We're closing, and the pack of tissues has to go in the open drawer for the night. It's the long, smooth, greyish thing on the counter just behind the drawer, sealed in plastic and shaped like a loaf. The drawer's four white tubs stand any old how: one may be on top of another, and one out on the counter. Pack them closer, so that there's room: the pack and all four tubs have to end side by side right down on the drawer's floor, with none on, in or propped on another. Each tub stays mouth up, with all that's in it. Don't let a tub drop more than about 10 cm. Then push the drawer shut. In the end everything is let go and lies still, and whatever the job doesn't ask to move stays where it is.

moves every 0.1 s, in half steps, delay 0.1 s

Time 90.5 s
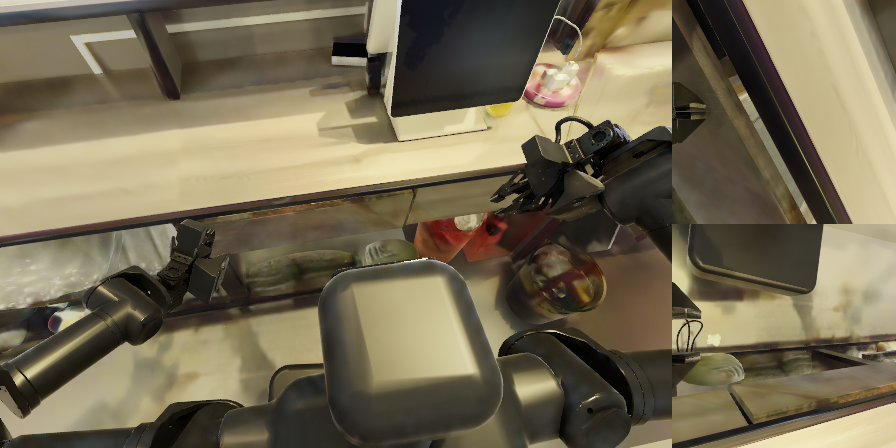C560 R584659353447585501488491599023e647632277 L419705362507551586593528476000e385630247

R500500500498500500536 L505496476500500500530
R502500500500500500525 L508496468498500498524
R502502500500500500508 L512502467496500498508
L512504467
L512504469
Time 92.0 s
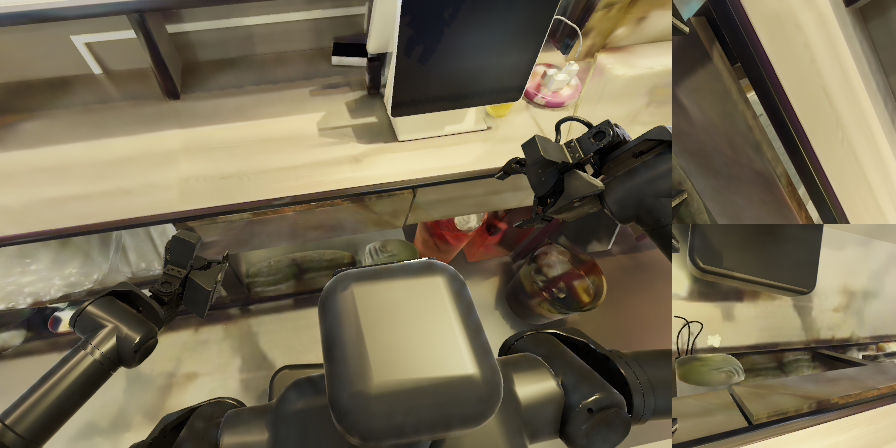C560 R584660353447585501488491599105e647632277 L420698353506550586593529477105e387639230

L507504488
L507504488
L507504490
L509504490
L509504488
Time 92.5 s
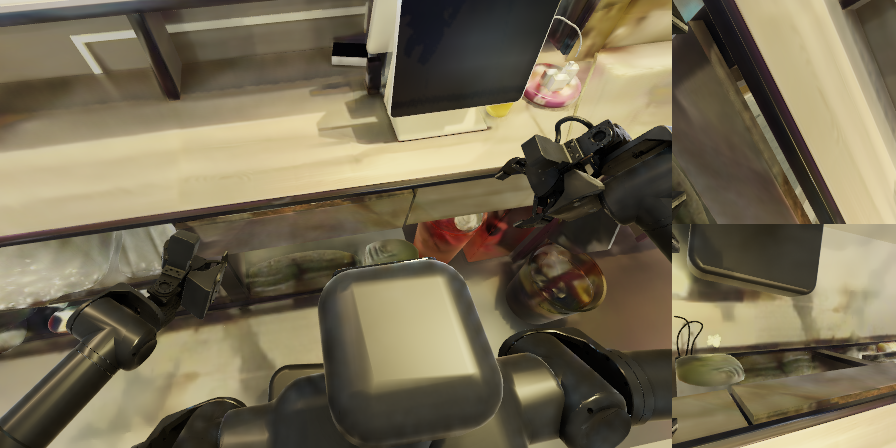C560 R584660353447585501488491599105e647632277 L420696352506550587593529477105e388639228

L509504488
L507504490
L507504490
L507504488
L509504488
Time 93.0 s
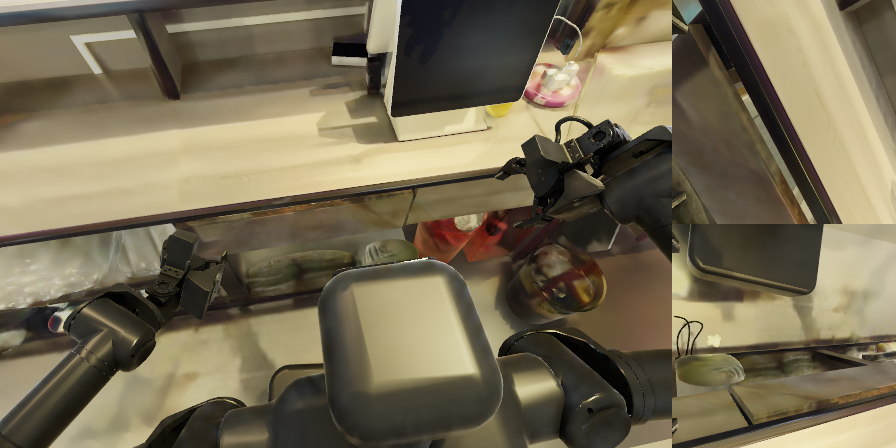C560 R584660353447585501488491599105e647632277 L420695352506550587593529477105e388640227

L509504490
L509506490
L507508490
L507510490
L506510492
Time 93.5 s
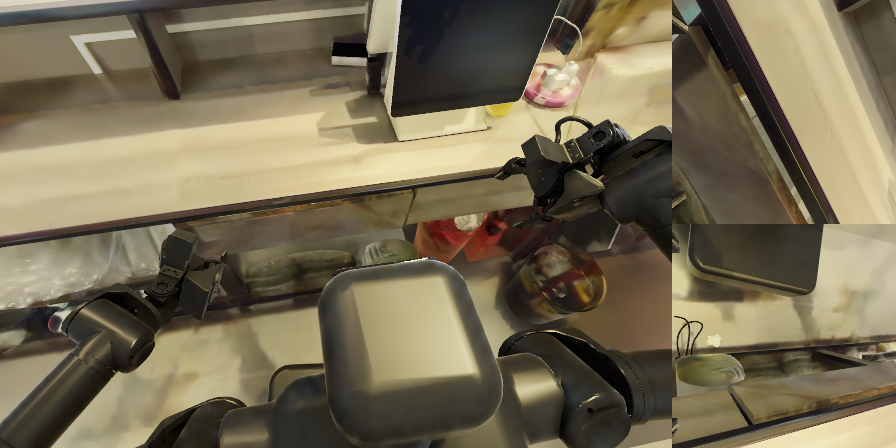C560 R584660353447585501488491599105e647632277 L420693351506550587593529477105e388640226

L508510492
L508510492
L506508494
L504508494
L502506496
hold
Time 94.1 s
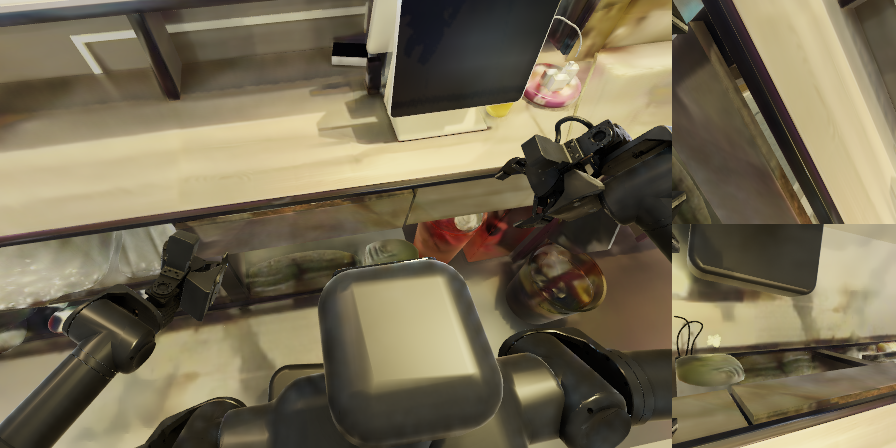C560 R584660353447585501488491599105e647632277 L421694351507551586593528476105e388641226

hold
hold
hold
hold
hold
